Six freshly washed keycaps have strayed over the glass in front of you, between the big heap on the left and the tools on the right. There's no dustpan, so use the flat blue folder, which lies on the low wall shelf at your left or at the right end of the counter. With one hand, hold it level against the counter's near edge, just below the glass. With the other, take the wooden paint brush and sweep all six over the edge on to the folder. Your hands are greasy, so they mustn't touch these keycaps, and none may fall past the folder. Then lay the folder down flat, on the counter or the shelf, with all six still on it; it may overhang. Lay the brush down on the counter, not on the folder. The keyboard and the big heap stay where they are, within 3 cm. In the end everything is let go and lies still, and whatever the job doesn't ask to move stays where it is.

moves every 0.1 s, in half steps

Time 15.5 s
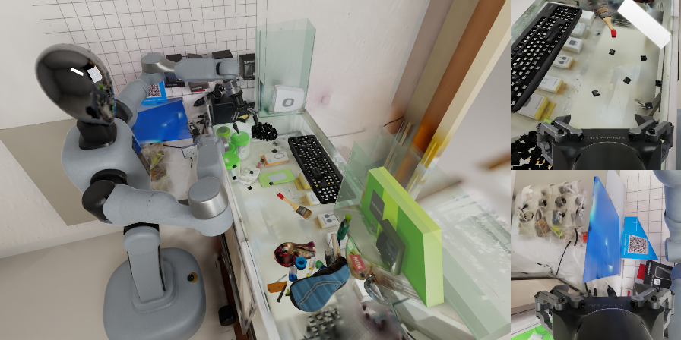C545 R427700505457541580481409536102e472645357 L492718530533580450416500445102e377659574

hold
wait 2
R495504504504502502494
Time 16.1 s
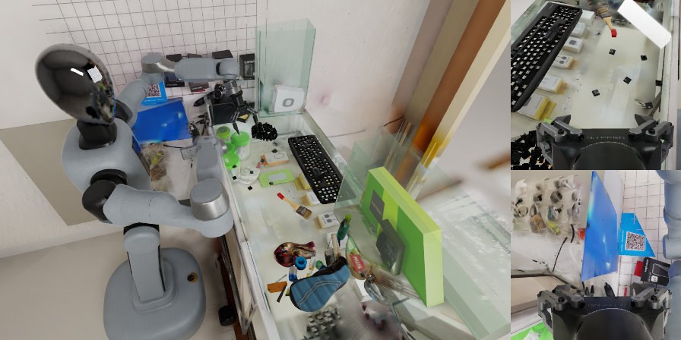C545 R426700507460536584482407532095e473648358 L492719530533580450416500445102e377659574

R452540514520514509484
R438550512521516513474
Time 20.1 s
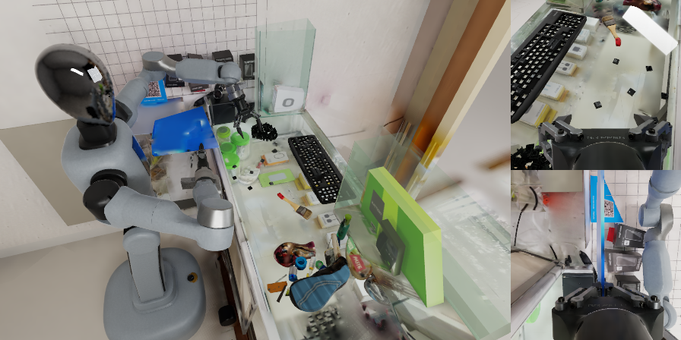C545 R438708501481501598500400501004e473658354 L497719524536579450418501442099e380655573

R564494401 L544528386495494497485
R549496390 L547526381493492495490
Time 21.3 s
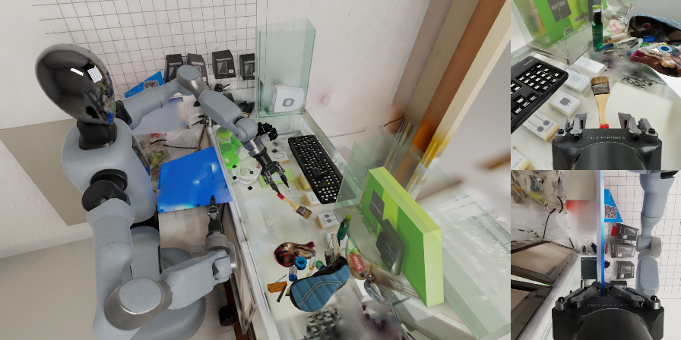C545 R456723434484501599499400501004e427664304 L531735451555564447431500428051e423660548

R517552408500506503496 L543546449
R516552406 L537548467e542504450
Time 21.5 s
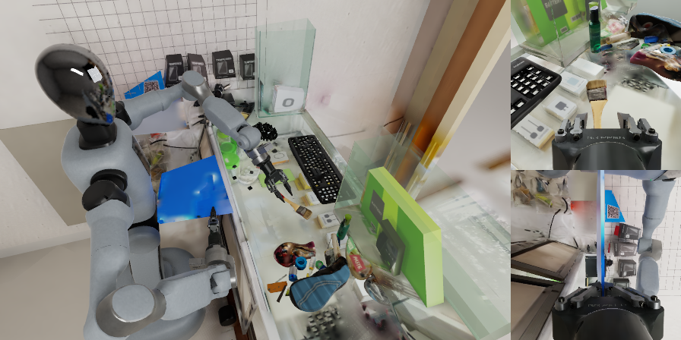C545 R457727427484501599499400501004e424665302 L534739445556564447431500427049e427662544

R518546415 L530542486e529490460
R516542425 L519534495
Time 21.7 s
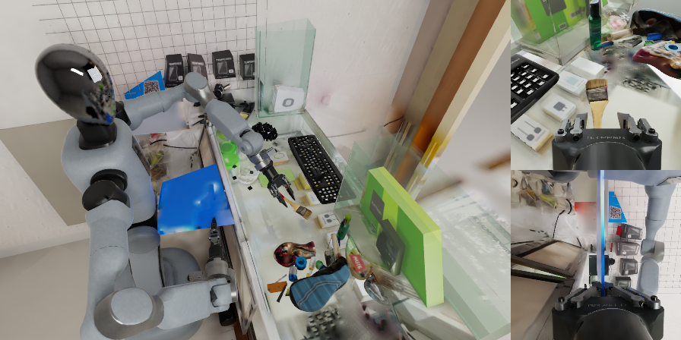C545 R458732418485501599500400501004e423666302 L537743443556563447431500427049e431662540

R512528449 L513518503
R509518467 L507514502
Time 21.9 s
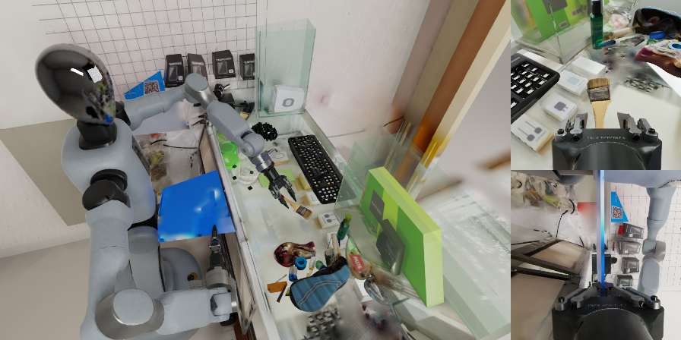C545 R459736411486501599500400501004e423666302 L539745443557563447432500427049e432662538

R506504485 L503508503
R505498496 L500504503e503488495
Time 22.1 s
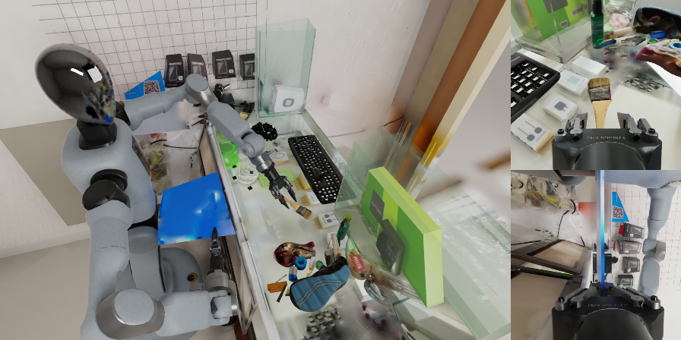C545 R459737410486502599500400502004e423666302 L539746443557563447432500427049e432662538

R503494500 L500504503e502488496
R503492500
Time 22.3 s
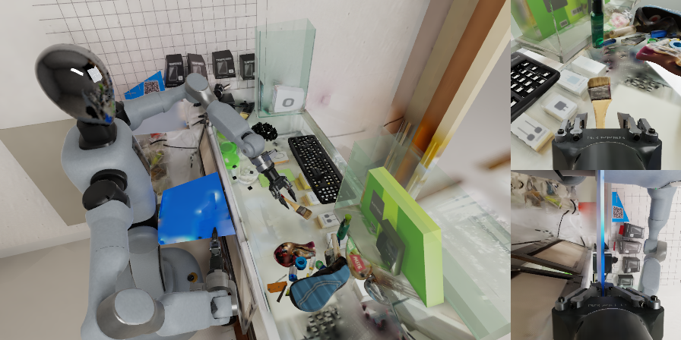C545 R459737410486502599500400502004e423666302 L539746443557563447432500427049e432662537

R503492500
R503492500
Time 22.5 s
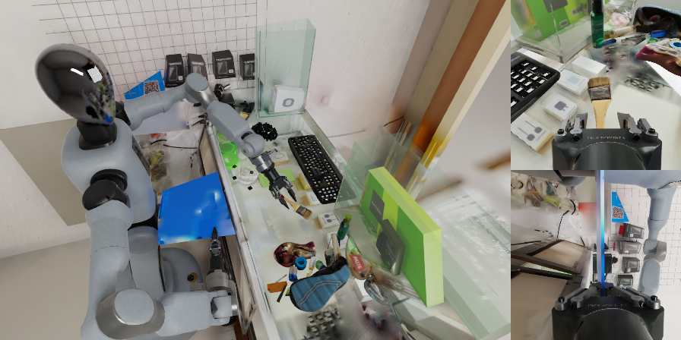C545 R459737410486501599500400501004e423666302 L539746443556563447432500427049e432662537

R503494500
R501496502
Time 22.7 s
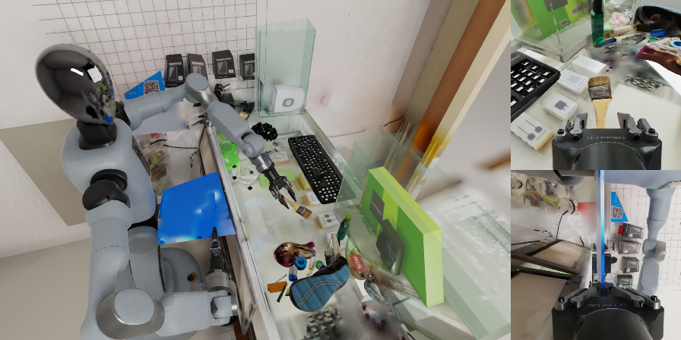C545 R459737410486501599500400501004e423666302 L539746443556564448432500427049e432661537

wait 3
L500500503
L499502506500502500500
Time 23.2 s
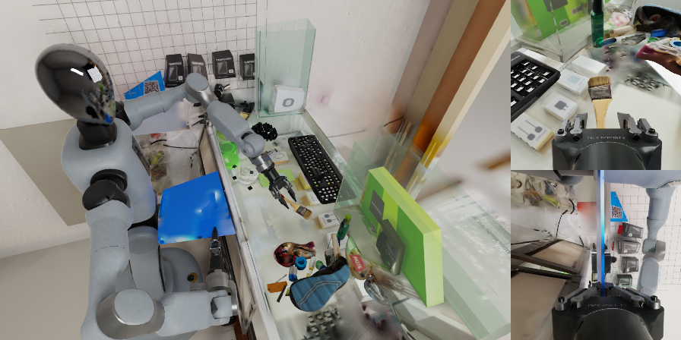C545 R459737410486501599500400501004e423666302 L539746443556564447431500427049e432661537

L499502506500502500460
L504500507500500500460
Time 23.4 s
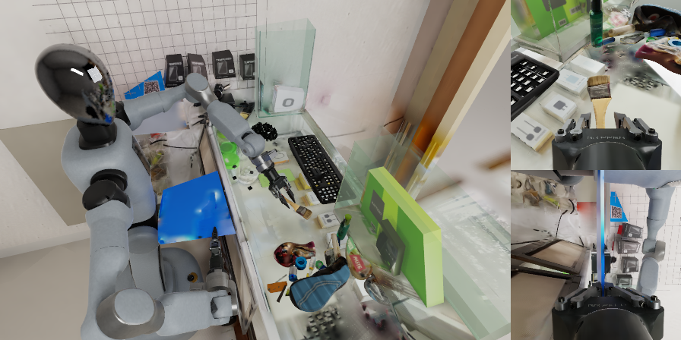C545 R459737410486501599500400501004e423666302 L539746443556564447431500428031e432661537

L502500506500500500462
L501500504500500500477
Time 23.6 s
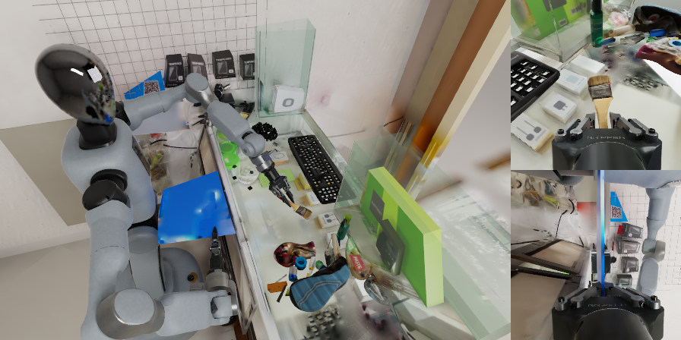C545 R459737410486501599500400501004e423666302 L539746443556564446431499428023e432661537

L501500504500500500477
L501500504500498500477
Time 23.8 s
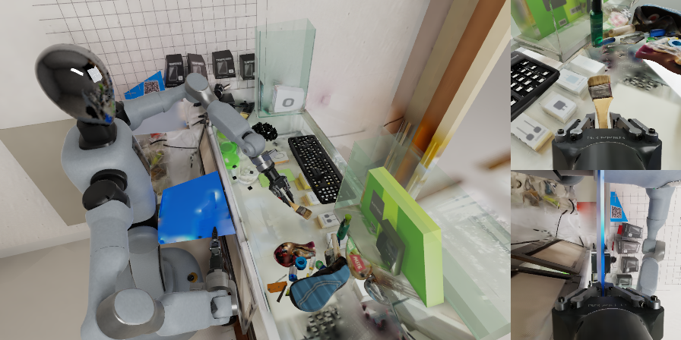C545 R459737410486501599500400501004e423666302 L539746443556564447431500428023e432661538

R502500499 L501490504
R502502499 L497482500
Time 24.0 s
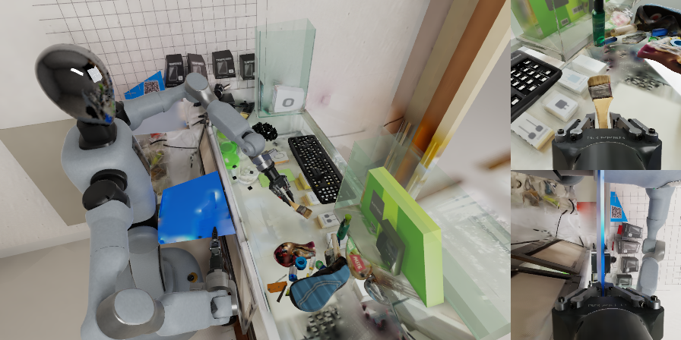C545 R459737410486501599500400501004e423666302 L539746444556564447432500427023e432661538

R500504500 L497462503e494468502
R500508500 L494448508500502500490e489460509
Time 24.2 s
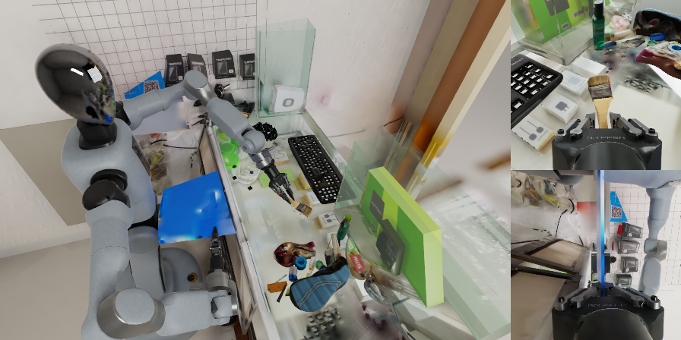C545 R459737410486500599500400500004e424666302 L539741444556564447431499427023e431657539

R500512500 L485452523516526479490
R499514498 L477464535531546462490
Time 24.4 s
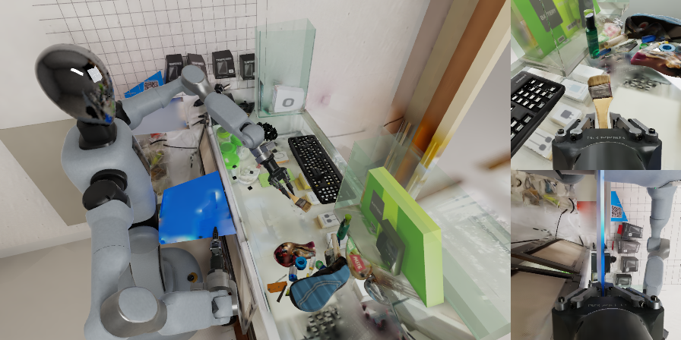C545 R460737410486500599500400500004e425666303 L538736447556562445423513437023e429653541

R497516497 L469476544534552459490
R497516497 L467476545534554459490
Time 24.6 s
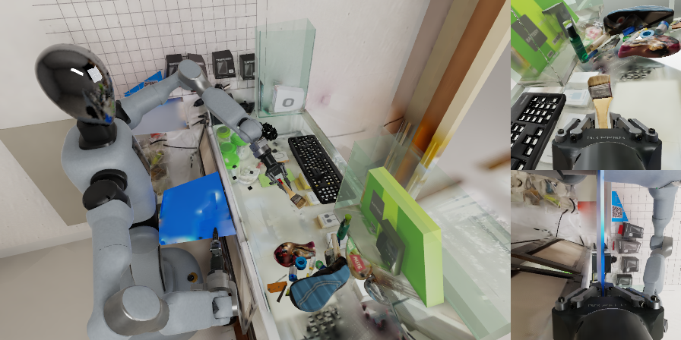C545 R459739410486500599500400500004e426666303 L535733452554560442416533457023e425648543

R499518498 L467480551534552459490
R499518498 L467478551534552459490
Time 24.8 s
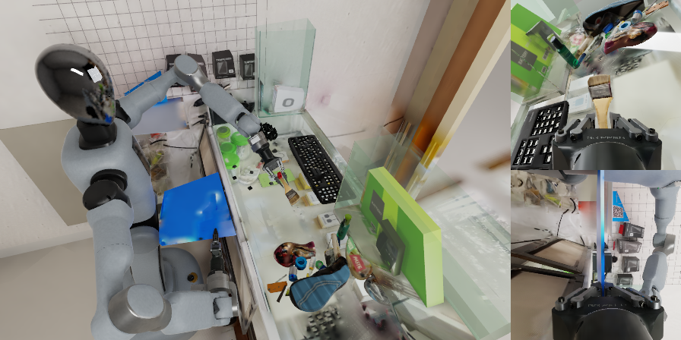C545 R460740410486500599500400500004e428666304 L532731456553560440416547473023e422645545

R497518497 L465478549534552459490
R497518497 L468476549533552458490
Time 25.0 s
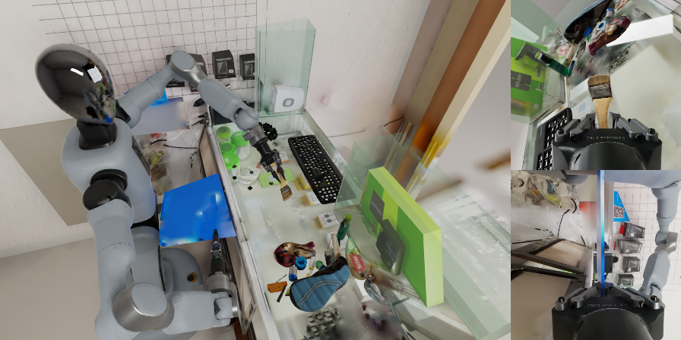C545 R460741410486500599500400500004e430666305 L528728462549560436424565503023e418640548

R496518498 L468478549533552458490
R496518498 L469478551534552459490
